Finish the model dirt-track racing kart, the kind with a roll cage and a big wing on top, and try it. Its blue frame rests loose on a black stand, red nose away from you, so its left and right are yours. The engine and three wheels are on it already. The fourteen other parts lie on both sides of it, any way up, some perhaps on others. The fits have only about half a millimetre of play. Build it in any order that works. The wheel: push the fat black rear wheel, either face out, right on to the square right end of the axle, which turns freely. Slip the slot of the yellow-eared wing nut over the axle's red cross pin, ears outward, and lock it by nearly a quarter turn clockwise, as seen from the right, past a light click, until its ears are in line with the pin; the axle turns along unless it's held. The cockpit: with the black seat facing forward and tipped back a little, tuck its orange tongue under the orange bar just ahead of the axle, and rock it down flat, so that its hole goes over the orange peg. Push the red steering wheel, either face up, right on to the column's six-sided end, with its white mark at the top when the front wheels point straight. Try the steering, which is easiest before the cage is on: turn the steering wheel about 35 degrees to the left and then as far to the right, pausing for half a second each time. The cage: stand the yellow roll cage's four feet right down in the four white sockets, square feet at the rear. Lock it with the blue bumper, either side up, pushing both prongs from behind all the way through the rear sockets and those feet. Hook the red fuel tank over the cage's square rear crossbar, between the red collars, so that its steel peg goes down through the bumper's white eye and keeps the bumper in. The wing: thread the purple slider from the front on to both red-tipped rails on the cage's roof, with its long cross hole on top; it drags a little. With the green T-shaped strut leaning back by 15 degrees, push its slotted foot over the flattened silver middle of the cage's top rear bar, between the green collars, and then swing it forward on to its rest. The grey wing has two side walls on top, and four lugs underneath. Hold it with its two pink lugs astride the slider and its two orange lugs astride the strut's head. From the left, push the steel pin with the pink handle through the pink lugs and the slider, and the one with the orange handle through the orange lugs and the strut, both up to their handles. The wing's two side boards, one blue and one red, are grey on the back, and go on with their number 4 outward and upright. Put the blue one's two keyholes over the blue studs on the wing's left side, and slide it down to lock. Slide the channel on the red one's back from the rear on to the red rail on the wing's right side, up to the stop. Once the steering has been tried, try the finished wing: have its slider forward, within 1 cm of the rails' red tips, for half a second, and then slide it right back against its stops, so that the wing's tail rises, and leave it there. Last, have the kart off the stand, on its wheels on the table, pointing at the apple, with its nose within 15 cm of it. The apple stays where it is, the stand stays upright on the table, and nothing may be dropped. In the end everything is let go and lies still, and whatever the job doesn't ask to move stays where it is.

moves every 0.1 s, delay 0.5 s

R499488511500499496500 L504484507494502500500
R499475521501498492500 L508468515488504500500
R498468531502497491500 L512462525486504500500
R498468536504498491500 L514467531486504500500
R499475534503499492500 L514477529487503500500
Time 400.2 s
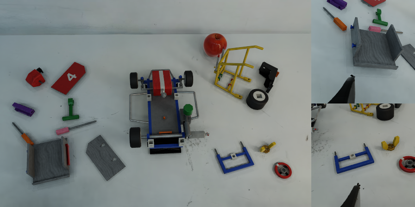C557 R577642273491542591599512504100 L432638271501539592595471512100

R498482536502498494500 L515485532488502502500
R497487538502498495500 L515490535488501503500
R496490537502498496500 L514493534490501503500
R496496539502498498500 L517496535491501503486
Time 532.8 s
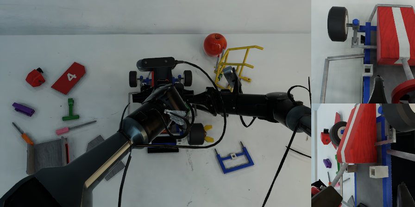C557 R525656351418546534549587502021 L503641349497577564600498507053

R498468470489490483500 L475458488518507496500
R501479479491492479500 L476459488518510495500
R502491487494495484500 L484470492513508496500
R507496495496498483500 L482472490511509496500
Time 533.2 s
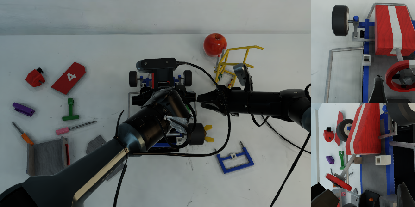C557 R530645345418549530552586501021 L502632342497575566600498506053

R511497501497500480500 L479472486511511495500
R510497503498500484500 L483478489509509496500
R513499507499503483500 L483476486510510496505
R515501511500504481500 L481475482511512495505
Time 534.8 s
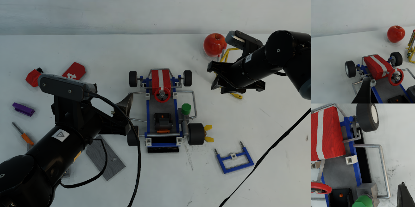C557 R540634349471591528593534485021 L478598319539532586592488463073

R517504515505510488500 L490486477513505498500
R517507515506511487500 L492486473514506497500
R518509517507513485500 L492487466515507498500
R515506515507511488500 L494491472512505498500
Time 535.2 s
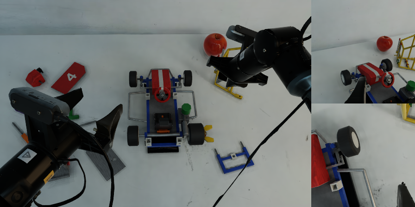C557 R543634353484593534594524477021 L475594312546523586589491455083

R514509514507509488500 L497493472512505500500
R513510513507508489500 L498497472511505500500
R513513512507508488500 L497498472511505499500
R511512509505506490500 L498498478509504499500
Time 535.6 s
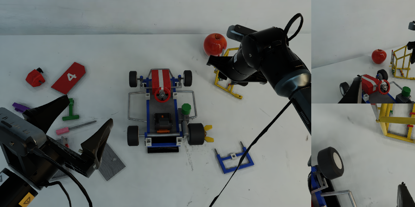C557 R548637357501592538594513467021 L471590303551509586586496450088

R509512508505505491500 L500499481508504500500
R507511508505504492500 L501501483507504501500
R507510507505503492500 L501502485506503501500
R506509506504502493500 L501503487505503501500
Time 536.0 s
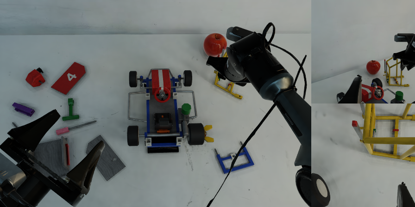C557 R551640361516589543590504458021 L470588294555498583583502445088

R506507506504502493500 L501503488504502500500
R506507506504502493500 L501502488504502500500
R505507506504502493500 L501502488504502500500
R505507505504501494500 L501501490503503499500
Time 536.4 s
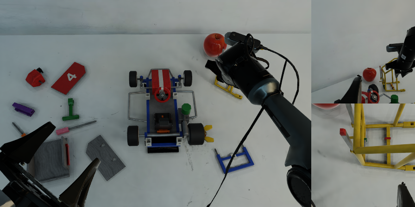C557 R553644362526585545588499452021 L469587288558491581581506442088

R504504504503500496500 L501501493502502499500
R503502504502500497500 L501501495
R503500504501500497500 L501501496
R503499503501499497500 L501501497
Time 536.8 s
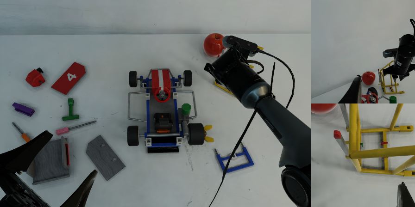C557 R554647363532582547586495450021 L469587284559488580581509442088

R502498503502499497500 L500502498
R502497503502499497500 L499502499
R502498502
R501499501
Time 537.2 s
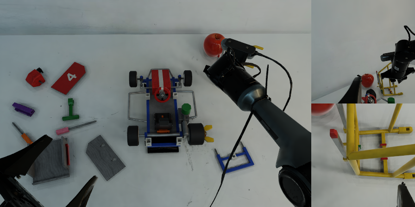C557 R555648363534581548585494448021 L469587283560486579580511441088

hold
hold
hold
hold
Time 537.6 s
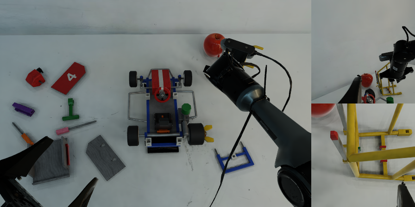C557 R555648364536580549586493449021 L469588282561486578580511440088

hold
hold
R503507505
R506513509
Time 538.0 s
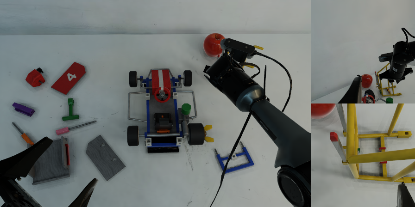C557 R555648364536579549586492449021 L469587282561485578579510440088

R506515511
R508515511
R509512511
R508509510
R507507509
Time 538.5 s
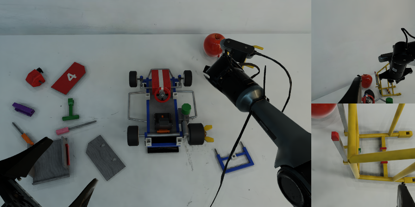C557 R555649364536579550586493450021 L470587282561485578579510440088

R506506507
R506506507
R506506507
R507507507
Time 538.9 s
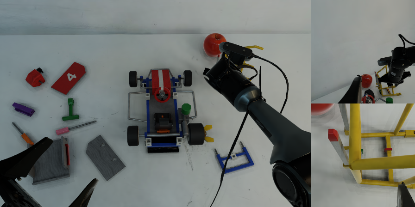C557 R556654367536579549586492450021 L470587282561485578579510440088

R506504506
R505502505
R504500504
R504499503
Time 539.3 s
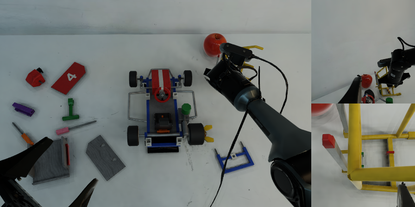C557 R557657369536579550586493450021 L470587282561485578579510440088

R504500502
R504500502
R503500502
R502500502
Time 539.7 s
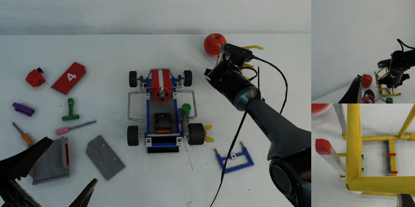C557 R558658369536579550586493450021 L470587282561485578579510440088

hold
hold
R500500499499500500479
R500500499499500500479
R500501499499500500492
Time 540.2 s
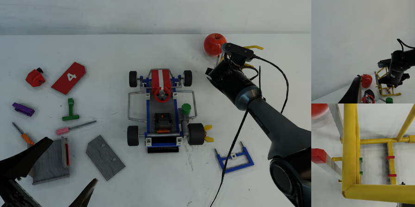C557 R559658370536579550586493449021 L470587282561485578579510440088

R500501499499500500495
R500501498499500500495
R500501498500500500495
R500492499
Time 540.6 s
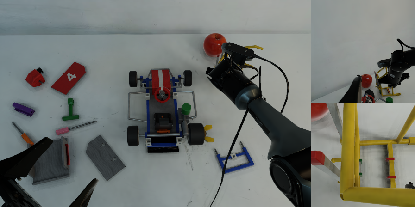C557 R559658370536579550586493449008 L470587282561485578579510440088

R500484499
R500477499
R500471500
R500476500
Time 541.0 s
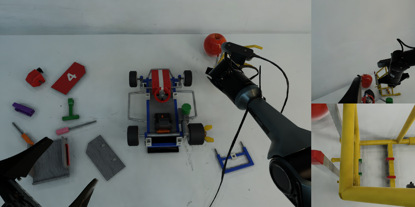C557 R559658371536579550586493450007 L470587282561485578579510440088

R500483501
R500488501
R499491501
R499491501
R499491501
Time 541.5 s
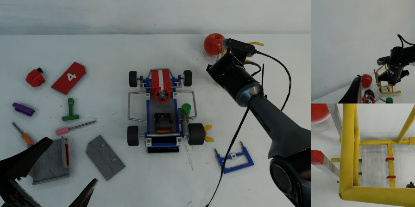C557 R559654370536579549586491450007 L470587282561485578579510440088

R499492501
R500494501
R500497500
hold
hold
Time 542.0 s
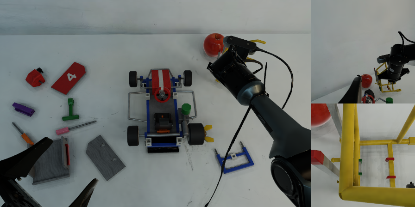C557 R559652370536579549586491450007 L470587282561485578579510440088

hold
hold
R493488502500496502495
R486475504501492504495
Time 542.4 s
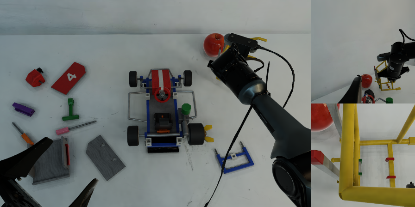C557 R559650370536579550586493450007 L470587282561485578579510440088

R481464506502489505495
R477460504502486506495
R474461500502484506495
R474467498501485506495
R470470495500484506495
R467471492500482507495
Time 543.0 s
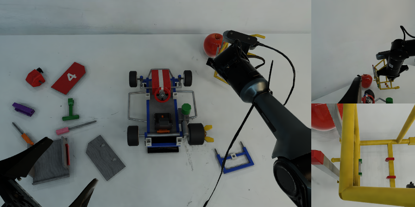C557 R556646371531580552589495454007 L470587282561485578579510440088

R470476491500484506495
R467478489500483507495
R463478486500482508495
R466481487500484507495
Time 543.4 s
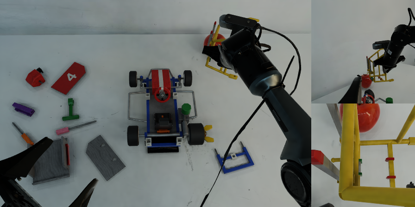C557 R549634371517581557595502469007 L470587282561485578579510440088

R464482484500484507495
R462484481499483507495
R466487482499484507495
R465488478498484507495
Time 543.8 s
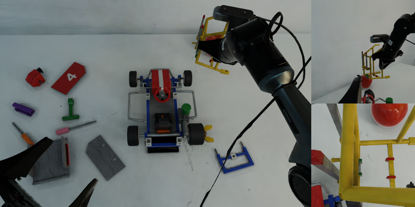C557 R540625368498582557599511487007 L470587282561485578579510440088

R463489475498483508495
R465491476498484508495
R464490474498484509495
R464490472498484509495
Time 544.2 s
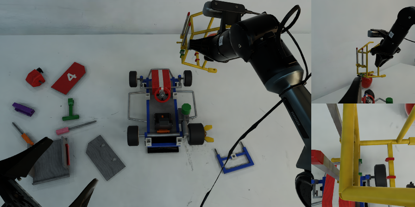C557 R531619364484582556598518502007 L470587282561485578579510440088

R466490473499485509495
R465490471499485510495
R465490469498485511495
R466489471499486511495
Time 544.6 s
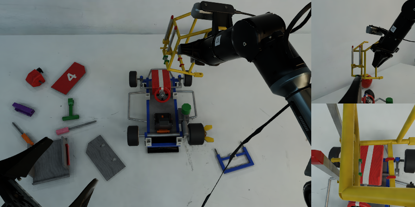C557 R521616356469581550595526517007 L470587282561485578579510440088

R467489469498487511495
R467489467498487512495
R468489466498487512495
R469489464497487513495
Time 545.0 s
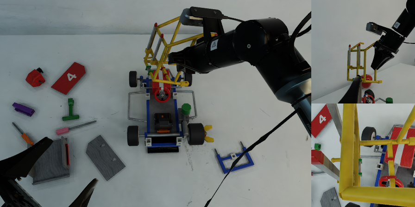C557 R512613347454579540588535531007 L470587282561485578579510440088

R471489463497488513495
R472490462497489513495
R473490461496489513495
R475490460496490514495
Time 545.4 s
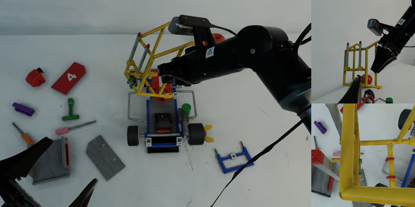C557 R503610336440575530578546541007 L470587282561485578579510440088

R476490460495490514495
R483492473497493510495
R484493472497494510495
R486494468496493511495
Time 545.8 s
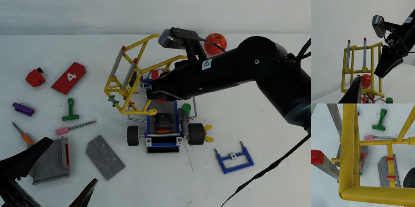C557 R495607323428567517566558548007 L470587282561485578579510440088

R486494466496493512495
R486493470497493511495
R489493475498494509495
R492493479499495507495
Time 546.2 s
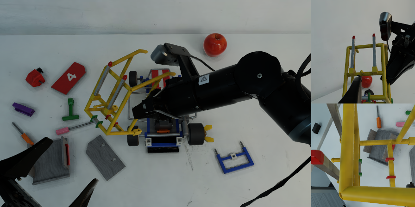C557 R490605311419559506553568550007 L470587282561485578579510440088

R494495482500495506495
R494496483500495505495
R494497485500495505495
R495497487500496504495
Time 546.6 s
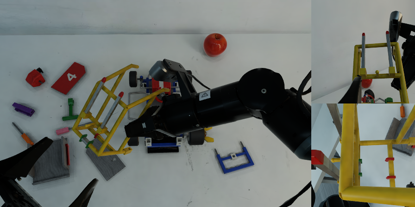C557 R487603301414550498542575551007 L470587282561485578579510440088

R495497488500496504495
R495497487499496504495
R495497487499496504495
R496498489499496503495
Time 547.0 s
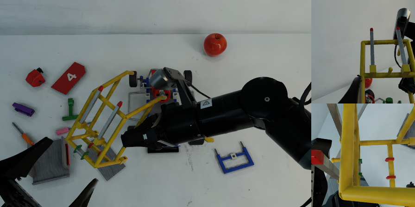C557 R486602296411546495536577553007 L470587282561485578579510440088

R496498492499497502495
R497499494499498502495
R497499495
R497499495
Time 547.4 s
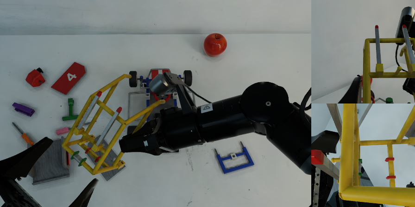C557 R485601293410543493533578554007 L470587282561485578579510440088

R497499496
R497500496
R498500497
R499501498
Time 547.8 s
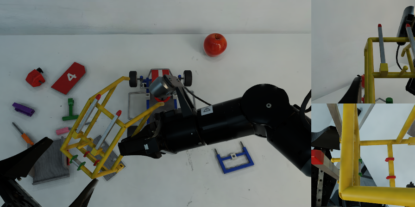C557 R485601292410542491531578555007 L470587282561485578579510440088

hold
hold
hold
hold
